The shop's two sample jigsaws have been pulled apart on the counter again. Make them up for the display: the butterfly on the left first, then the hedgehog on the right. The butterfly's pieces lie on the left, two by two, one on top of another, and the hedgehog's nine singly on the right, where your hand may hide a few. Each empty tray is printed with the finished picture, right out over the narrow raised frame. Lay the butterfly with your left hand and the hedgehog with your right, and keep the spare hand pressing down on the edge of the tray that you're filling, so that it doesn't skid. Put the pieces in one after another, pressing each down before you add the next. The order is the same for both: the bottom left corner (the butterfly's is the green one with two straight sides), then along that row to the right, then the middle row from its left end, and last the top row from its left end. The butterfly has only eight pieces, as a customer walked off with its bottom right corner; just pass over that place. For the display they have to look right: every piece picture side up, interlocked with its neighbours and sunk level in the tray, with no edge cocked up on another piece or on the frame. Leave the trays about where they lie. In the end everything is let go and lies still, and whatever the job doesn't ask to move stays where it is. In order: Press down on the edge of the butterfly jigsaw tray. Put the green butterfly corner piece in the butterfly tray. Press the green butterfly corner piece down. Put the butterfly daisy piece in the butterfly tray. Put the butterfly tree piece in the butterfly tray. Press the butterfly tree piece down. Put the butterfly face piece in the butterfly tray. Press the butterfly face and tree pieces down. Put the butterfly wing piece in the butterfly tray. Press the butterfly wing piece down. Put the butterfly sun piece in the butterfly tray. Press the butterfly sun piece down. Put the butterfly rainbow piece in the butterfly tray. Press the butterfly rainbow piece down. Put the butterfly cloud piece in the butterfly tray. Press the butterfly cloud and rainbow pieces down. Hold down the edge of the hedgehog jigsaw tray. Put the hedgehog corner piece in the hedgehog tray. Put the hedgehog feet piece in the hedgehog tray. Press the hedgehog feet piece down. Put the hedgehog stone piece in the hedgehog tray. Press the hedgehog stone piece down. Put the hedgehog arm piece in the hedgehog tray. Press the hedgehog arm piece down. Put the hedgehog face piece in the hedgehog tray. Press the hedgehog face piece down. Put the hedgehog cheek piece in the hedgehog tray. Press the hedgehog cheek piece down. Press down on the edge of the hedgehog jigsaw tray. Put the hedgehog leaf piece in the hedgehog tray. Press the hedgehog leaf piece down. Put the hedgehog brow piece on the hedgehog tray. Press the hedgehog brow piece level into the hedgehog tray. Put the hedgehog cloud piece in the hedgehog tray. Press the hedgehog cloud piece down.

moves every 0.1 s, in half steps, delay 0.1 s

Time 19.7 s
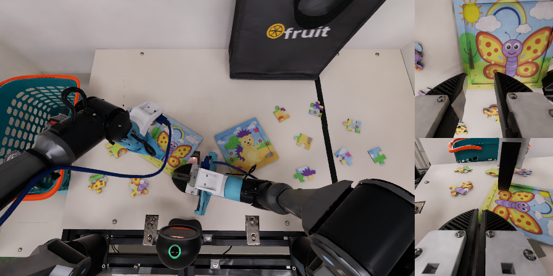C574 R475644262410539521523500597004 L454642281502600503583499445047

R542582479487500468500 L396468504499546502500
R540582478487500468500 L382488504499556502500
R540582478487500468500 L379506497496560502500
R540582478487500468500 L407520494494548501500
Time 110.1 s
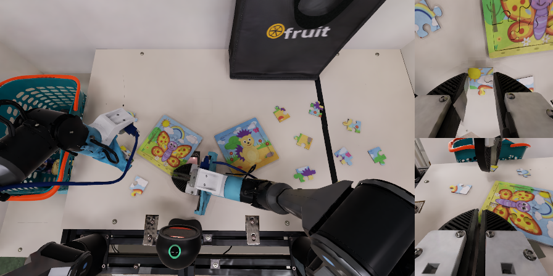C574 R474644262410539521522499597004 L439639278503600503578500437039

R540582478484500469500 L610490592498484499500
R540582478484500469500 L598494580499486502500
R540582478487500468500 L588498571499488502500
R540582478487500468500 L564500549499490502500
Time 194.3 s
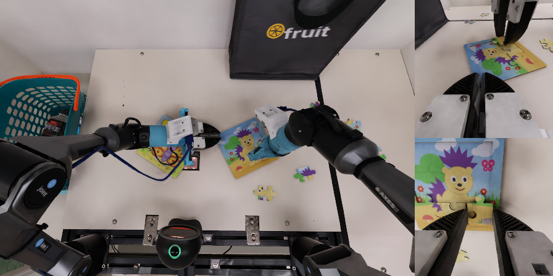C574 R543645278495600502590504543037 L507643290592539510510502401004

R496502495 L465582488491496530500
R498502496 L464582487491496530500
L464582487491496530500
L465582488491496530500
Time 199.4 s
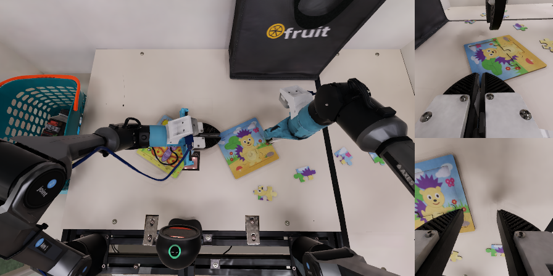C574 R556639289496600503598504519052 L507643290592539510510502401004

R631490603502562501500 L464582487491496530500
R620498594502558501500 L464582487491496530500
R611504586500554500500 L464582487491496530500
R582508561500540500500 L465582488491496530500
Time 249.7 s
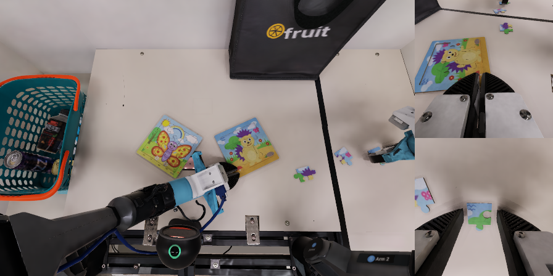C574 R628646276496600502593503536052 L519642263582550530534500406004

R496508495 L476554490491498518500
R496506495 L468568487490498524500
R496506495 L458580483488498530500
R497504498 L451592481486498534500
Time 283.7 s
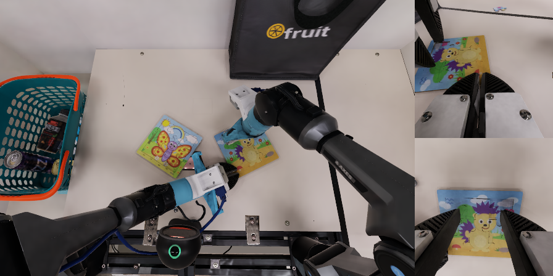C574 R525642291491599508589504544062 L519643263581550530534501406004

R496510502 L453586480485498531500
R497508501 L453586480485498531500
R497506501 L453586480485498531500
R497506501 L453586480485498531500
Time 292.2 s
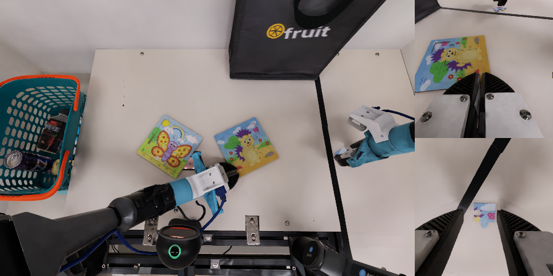C574 R600642276494600502585504553052 L519643263581550530534501406004

R508512503 L453586480485498531500
R506510501 L453586480485498531500
R507510500 L453586480485498531500
R504508500 L453586480485498531500
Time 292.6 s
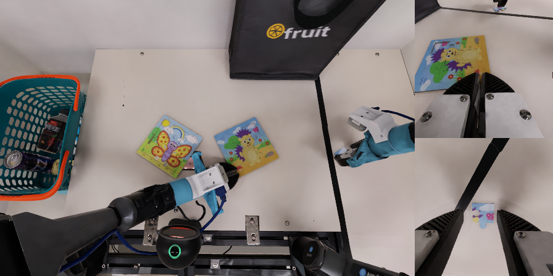C574 R600643276494600502584504553052 L519643263581550530534501406004

R503506499 L453586480485498531500
R501504498 L453586480485498531500
L453586480485498531500
L453586480485498531500
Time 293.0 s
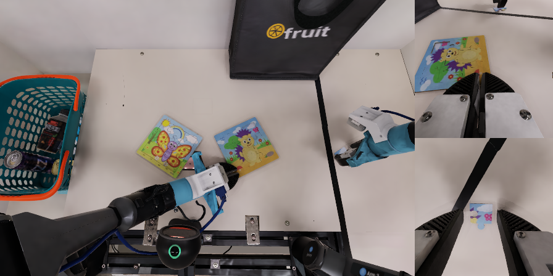C574 R601643276495600502584504554052 L519643263581550530534501406004

L453586480485498531500
R500502496 L453586480485498531500
R501504494 L453586480485498531500
R503508492 L453586480485498531500
R503510492 L453586480485498531500
R501512494 L453586480485498531500
R502514497 L453586480485498531500
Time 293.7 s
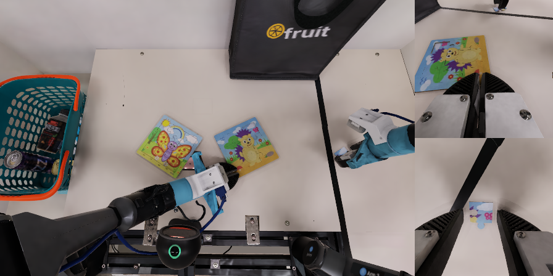C574 R602645275495600502584504554052 L519643263581550530534501406004

R501514498 L453586480485498531500
R500514500 L453586480485498531500
R498510499 L453586480485498531500
R498506499 L453586480485498531500
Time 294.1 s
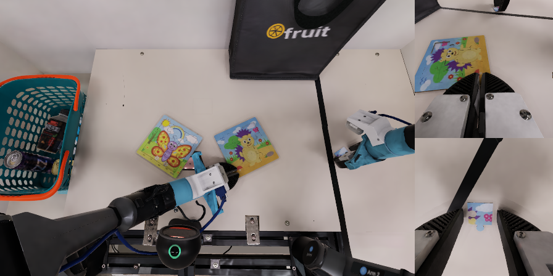C574 R602647275495600502584504554052 L519643263581550530534501406004

L453586480485498531500
L453586480485498531500
L453586480485498531500
L453586480485498531500
L453586480485498531500
L453586480485498531500
L453586480485498531500
L453586480485498531500
R498502499498498499481 L453586480485498531500
R498502499498498499481 L453586480485498531500
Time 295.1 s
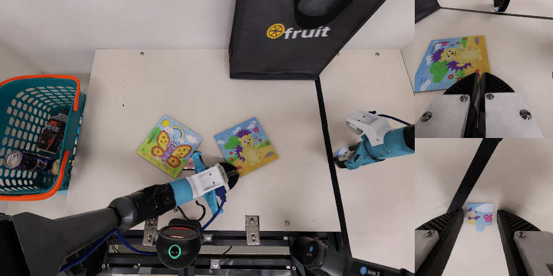C574 R602647275495600502584503554048 L519643263581550530534501406004

R498502496497500501489 L453586480485498531500
R495502497 L453586480485498531500
R495500497 L453586480485498531500
L453586480485498531500
R498492496499500502506 L453586480485498531500
R498484496 L453586480485498531500
R486476500 L453586480485498531500
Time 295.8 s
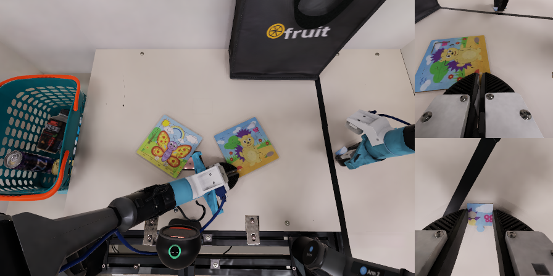C574 R603647275495600502584503554037 L519643263581550530534501406004

R473466505 L453586480485498531500
R451460519503502499500 L453586480485498531500
R430458532504504498500 L453586480485498531500
R406460540506508499500 L453586480485498531500
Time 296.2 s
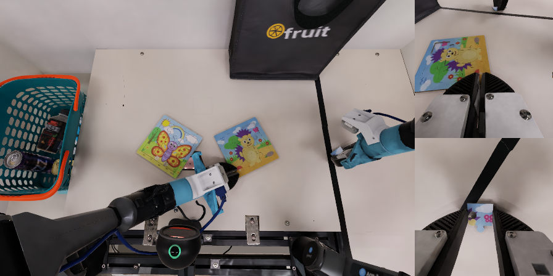C574 R596645275494600500584505554037 L519643263581550530534501406004

R388466543506510499500 L453586480485498531500
R373470548504510500500 L453586480485498531500
R363472549504510500500 L453586480485498531500
R359474551504510500500 L453586480485498531500
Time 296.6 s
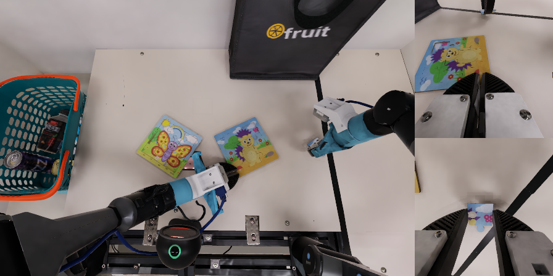C574 R577642282494600500585505552037 L519643263581550530534501406004

R357478555504512500500 L453586480485498531500
R365486554504512500500 L453586480485498531500
R369488550504512500500 L453586480485498531500
R386490547503510502500 L453586480485498531500
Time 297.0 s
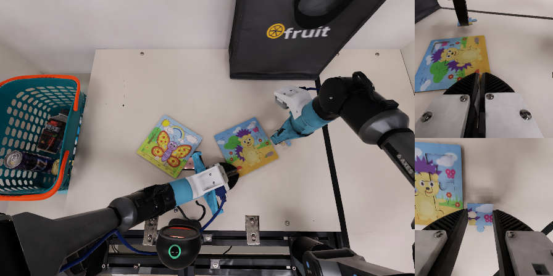C574 R553640289495600500587504549037 L519643263581550530534501406004

R399492541503510502500 L453586480485498531500
R426496532503508502500 L453586480485498531500
R448498526504506500500 L453586480485498531500
R469500519 L453586480485498531500
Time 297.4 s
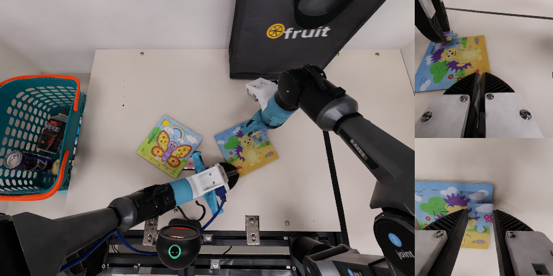C574 R537642294495600500589504546037 L519643263581550530534501406004

R482502514 L453586480485498531500
R487500513 L453586480485498531500
R488502511 L453586480485498531500
R492498514506502501500 L453586480485498531500
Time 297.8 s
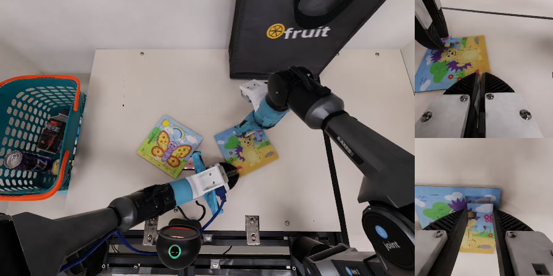C574 R535644294496600499589504545037 L519643263581550530534501406004

R494496513 L453586480485498531500
R495492511 L453586480485498531500
R494490513505502503500 L453586480485498531500
R494490513505500503500 L453586480485498531500
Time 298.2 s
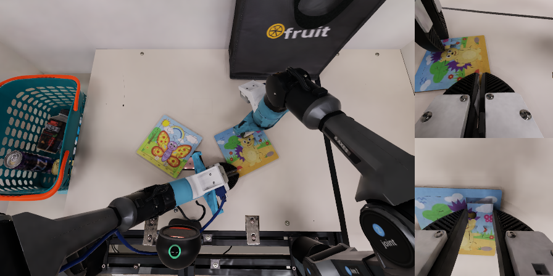C574 R534645294496600499589504545037 L519643263581550530534501406004

R496490514506500501500 L453586480485498531500
R494490513506500501500 L453586480485498531500
R495492511 L453586480485498531500
R496492510 L453586480485498531500
R499492506 L453586480485498531500
R498494503 L453586480485498531500
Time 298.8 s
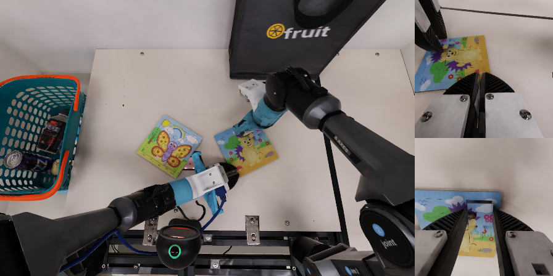C574 R534644295496600500589504545037 L519643263581550530534501406004

R499496502 L453586480485498531500
L453586480485498531500
L453586480485498531500
L453586480485498531500
L453586480485498531500
L453586480485498531500
L453586480485498531500
R498504499500502500500 L453586480485498531500
R498508499 L453586480485498531500
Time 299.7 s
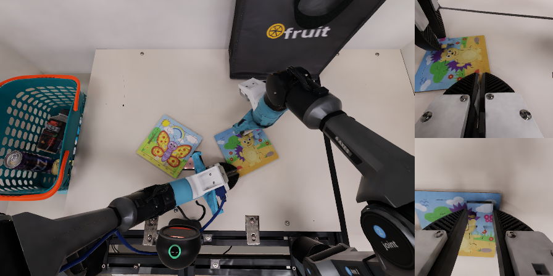C574 R534644296495600501589504545037 L519643263581550530534501406004

R497510498499504502500 L453586480485498531500
R498512496 L453586480485498531500
R500512493 L453586480485498531500
R501512491 L453586480485498531500
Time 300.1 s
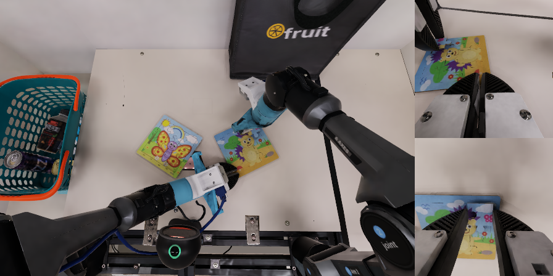C574 R533644297495600503590503544037 L519643263581550530534501406004

R502512489 L453586480485498531500
R500512488 L453586480485498531500
R500512488 L453586480485498531500
R501510491 L453586480485498531500
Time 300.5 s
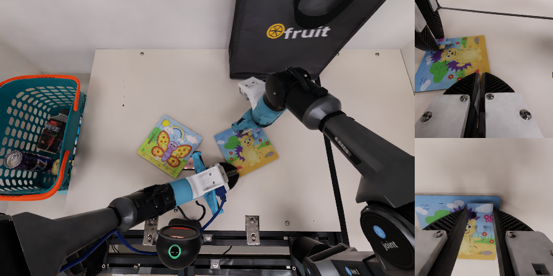C574 R533644296495600503590503544037 L519643263581550530534501406004

R501508494 L453586480485498531500
R500506496 L453586480485498531500
R499504497 L453586480485498531500
L453586480485498531500
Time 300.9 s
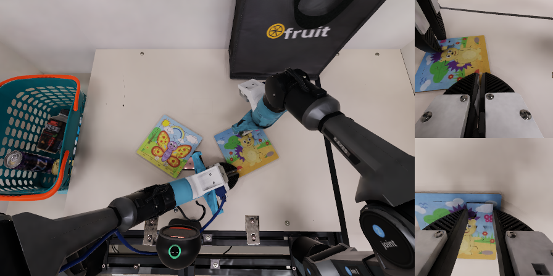C574 R534645296495600502590504543037 L519643263581550530534501406004

L453586480485498531500
L453586480485498531500
R505492503 L453586480485498531500
R510482504 L453586480485498531500
R508484503 L453586480485498531500
R505486503 L453586480485498531500
R501490503 L453586480485498531500
R499494502 L453586480485498531500
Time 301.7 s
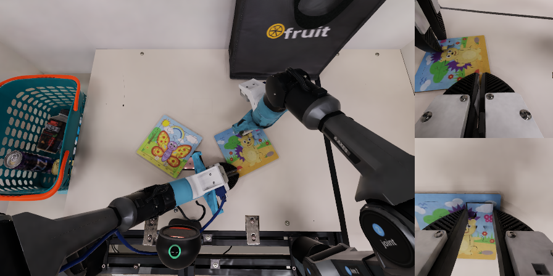C574 R534645296495600502590504543037 L519643263581550530534501406004

R497496501 L453586480485498531500
R496498500 L453586480485498531500
R497500498 L453586480485498531500
R497502498 L453586480485498531500
R497502498 L453586480485498531500
L453586480485498531500
L453586480485498531500
L453586480485498531500
L453586480485498531500
L453586480485498531500
L453586480485498531500
L453586480485498531500
L453586480485498531500
L453586480485498531500
R505490503 L453586480485498531500
R511482505 L453586480485498531500
R510484504 L453586480485498531500
R505486503 L453586480485498531500
R503490502 L453586480485498531500
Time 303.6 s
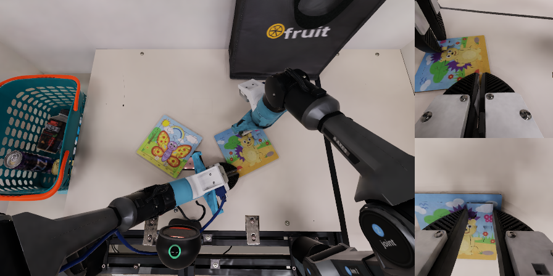C574 R533645295495600502590504543037 L519643263581550530534501406004

R501494503 L453586480485498531500
R499496502 L453586480485498531500
R497498501 L453586480485498531500
R498500499 L453586480485498531500
R498502499 L453586480485498531500
L453586480485498531500
L453586480485498531500
L453586480485498531500
L453586480485498531500
L453586480485498531500
L453586480485498531500
L453586480485498531500
L453586480485498531500
L453586480485498531500
L453586480485498531500
R500500500501502498514 L453586480485498531500
R500500500501502498509 L453586480485498531500
L453586480485498531500
L453586480485498531500
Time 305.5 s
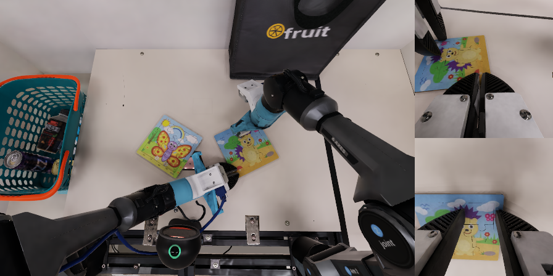C574 R533645295495600502591504542047 L519643263581550530534501406004

L453586480485498531500
L453586480485498531500
R502498501500498500470 L453586480485498531500
R502496501500498500470 L453586480485498531500
R502498501500500500483 L453586480485498531500
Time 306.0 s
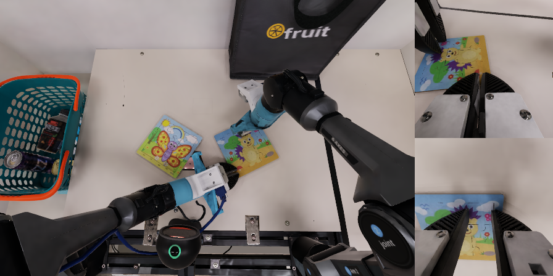C574 R533645295495600502591504542027 L519643263581550530534501406004

R502502501 L453586480485498531500
R504510493497500498500 L453586480485498531500
R506520487492498497500 L453586480485498531500
R506518487492500497500 L453586480485498531500
R506516490494500499500 L453586480485498531500
R505516489494500499500 L453586480485498531500
R505516489494500499500 L453586480485498531500
R505516489494498499500 L453586480485498531500
R505516489494498499500 L453586480485498531500
R505514489494498499500 L453586480485498531500
R505514489494498499500 L453586480485498531500
R505514489494500499500 L453586480485498531500
R504514490494500499500 L453586480485498531500
R500504496498500499500 L484534492492500509500
R498494503502500501500 L512482503500500488500
R499488502 L510480504499500490500
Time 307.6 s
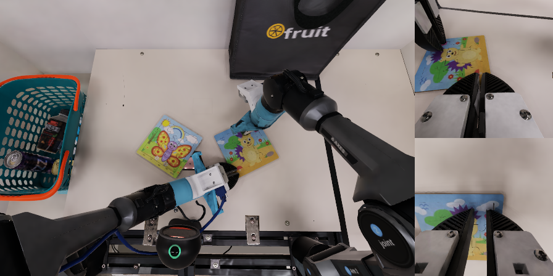C574 R533646295495600501591504542017 L519643263581550530534501406004

R499482502 L506482501
R505466503 L502478504
R510450506 L499474509
R528434513502500501540 L493470519498500499540
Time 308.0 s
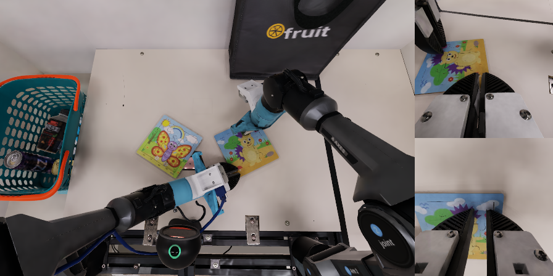C574 R533645295496600500591504542017 L519641263582548530534500406004

R541424521504500500540 L489466529500500500540
R546428524506500501529 L490466534500500500540
R547436522504498500511 L492468535501500498523
R536452518 L496478526501500498510
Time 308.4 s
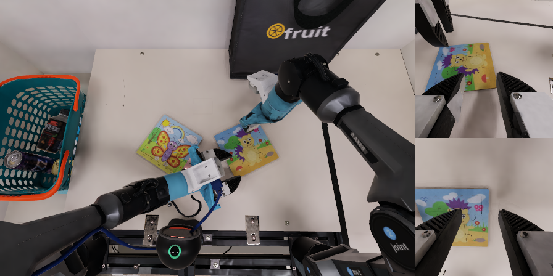C574 R539637297496600500591504542058 L517636267582549529534500406054

R525464513 L497486520
R514472508 L501490513
R507476507 L504490509
R503476507 L505490510
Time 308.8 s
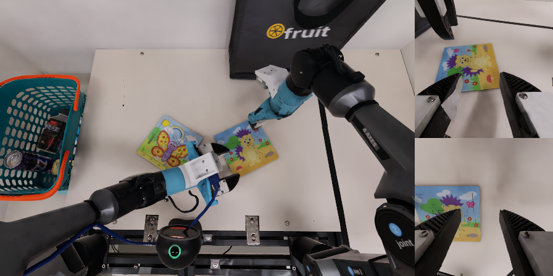C574 R543635298496600500590504542060 L516635268582549529533500406060

R502476508 L505490510
R502476508 L506490509
R503476507 L506490509
R503480507 L503492507
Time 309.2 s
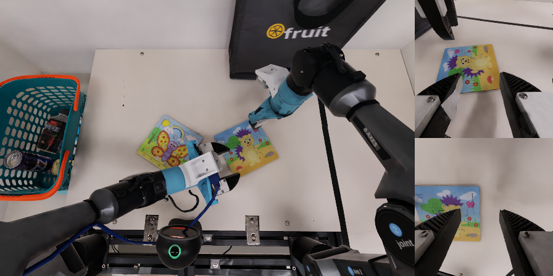C574 R543634299496600500590504543060 L516635269582549529533500406060

R502486504 L502496504
R502494501
hold
hold
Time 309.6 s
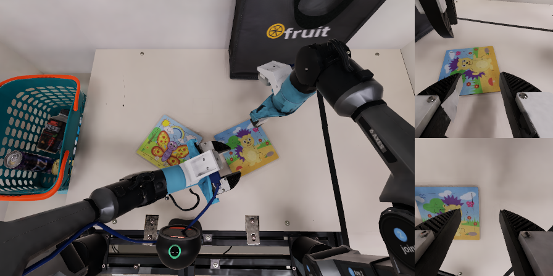C574 R543632299495600502590504543060 L516634270582548529534500406060

hold
hold
hold
hold
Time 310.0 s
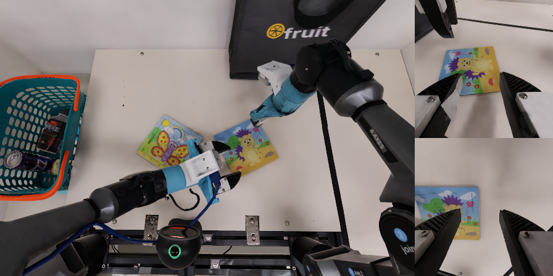C574 R543632299495600502590504543060 L516634270582548529534500406060

hold
hold
hold
hold
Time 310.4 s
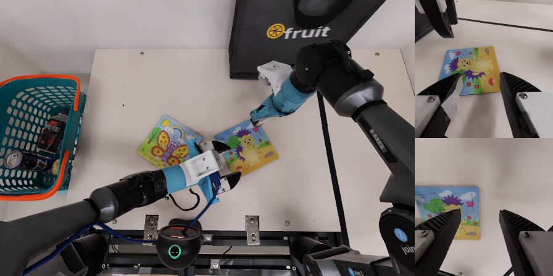C574 R543632299495600502590504543060 L516634270582548529534500406060

hold
hold
hold
hold
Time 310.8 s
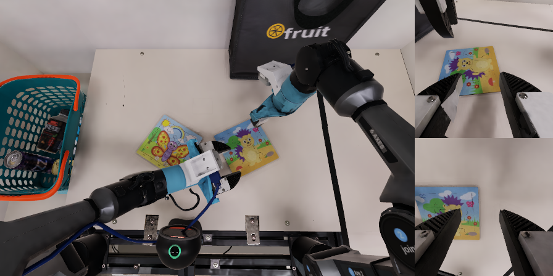C574 R543632299495600502590504543060 L516634270582548529534500406060

done
